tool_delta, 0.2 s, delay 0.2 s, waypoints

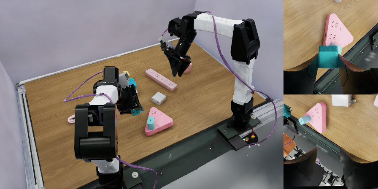R 164 656 791, -41 85 -34, 64 53 56, 49. L -19 715 623, 47 72 50, 85 -53 -4, 40. Camera 837, 0 71 70, 100 -1 0

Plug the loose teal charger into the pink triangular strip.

R497499501503498499499 L506514513519483453487
